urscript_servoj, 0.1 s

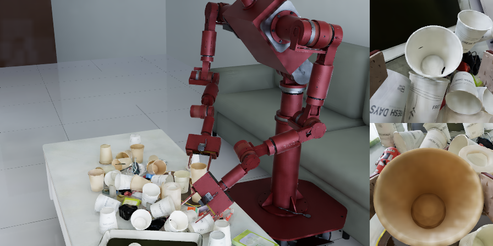R joints -40 101 37 -57 4 17 -5, 336 138 156, 47 66 -58, 83 -56 4, 72. L joints 42 91 -86 -67 -16 28 -42, 466 392 114, 72 -19 -66, 45 -59 67, 73. Camera 964 1673 955, -33 -88 -34, -94 35 0
servoj([-0.7034, 1.7645, 0.6390, -0.9948, 0.0639, 0.2965, -0.0951]) # right
rq_move(8) # right
servoj([0.7259, 1.5892, -1.4992, -1.1695, -0.2819, 0.4942, -0.7306]) # left
rq_move(2) # left

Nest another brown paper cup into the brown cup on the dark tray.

servoj([-0.6901, 1.7748, 0.6328, -0.9262, 0.0728, 0.2404, -0.0948]) # right
rq_move(14) # right
rq_move(0) # left
